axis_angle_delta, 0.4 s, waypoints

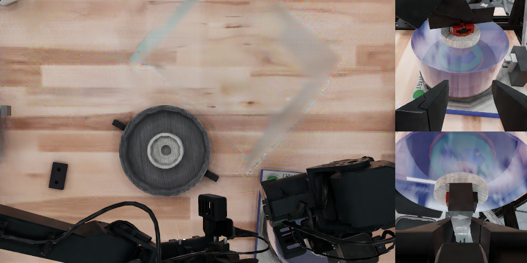R -177 -213 173, -65 -18 -74, 29 -96 -2, 18. L -184 -83 165, 1 -87 -50, -100 -1 0, 38. Camera 4 6 856, 0 0 -100, 1 -100 0

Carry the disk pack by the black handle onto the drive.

right position: 0.0 0.0 -0.7; rotation: -0.84 -0.35 0.42 0.4; gripper: 0.0
left position: 0.0 0.0 0.0; gripper: 3.9
